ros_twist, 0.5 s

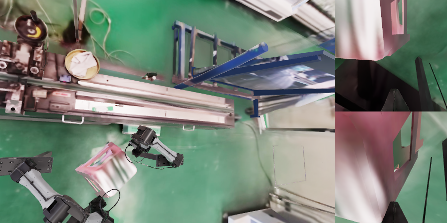R 29 -232 -297, -37 16 -92, 58 -73 -36, 0. L -231 58 -96, 15 -7 -99, -61 78 -15, 0. Camera 122 209 1100, 18 -46 -87, 1 -88 47

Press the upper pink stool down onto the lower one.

right_twist: {linear: {x: -0.013, y: -0.008, z: -0.069}, angular: {x: -0.02, y: 0.04, z: -0.05}}
right_gripper: {position: 0.000}
left_twist: {linear: {x: -0.002, y: 0.000, z: 0.001}, angular: {x: 0.00, y: 0.00, z: 0.00}}
left_gripper: {position: 0.000}
